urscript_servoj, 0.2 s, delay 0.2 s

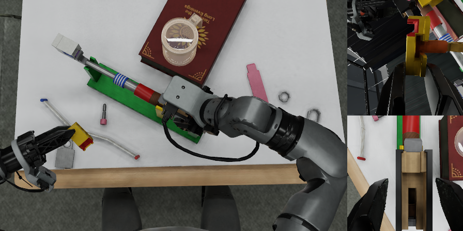R joints -64 -47 51 -14 84 69 -10, 283 -37 176, 27 45 -85, 86 -50 1, 52. L joints -9 74 -30 20 88 -26 71, 244 189 189, 43 -89 -11, 43 31 -85, 18. Camera 125 -11 952, 18 -1 -98, -4 -100 0
servoj([-1.1150, -0.8242, 0.8818, -0.2360, 1.4598, 1.2085, -0.1751]) # right
rq_move(92) # right
servoj([-0.1616, 1.2865, -0.5207, 0.3423, 1.5297, -0.4598, 1.2409]) # left
rq_move(198) # left

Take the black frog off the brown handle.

servoj([-1.0980, -0.7716, 0.9300, -0.1742, 1.3824, 1.1673, -0.1434]) # right
rq_move(91) # right
rq_move(255) # left
